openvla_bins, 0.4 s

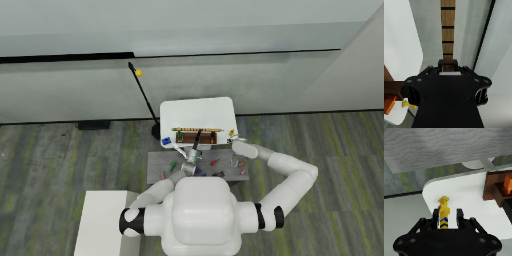R 272 86 1298, 3 -4 100, -99 -12 3, 25. L 53 25 1282, 29 -88 37, -2 -39 -92, 16. Camera 1368, -2 -38 -93

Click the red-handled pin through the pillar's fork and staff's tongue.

113 147 123 95 123 173 95 128 128 128 128 128 128 0
